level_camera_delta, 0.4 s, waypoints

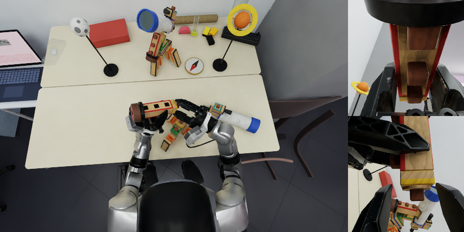R 7 445 152, -89 -8 46, 25 -92 31, 48. L -32 428 143, 48 -80 36, 35 -21 -91, 31. Camera 703, 0 96 27, 100 0 0

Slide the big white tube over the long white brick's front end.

R649530500452519484532 L500500500500500500488
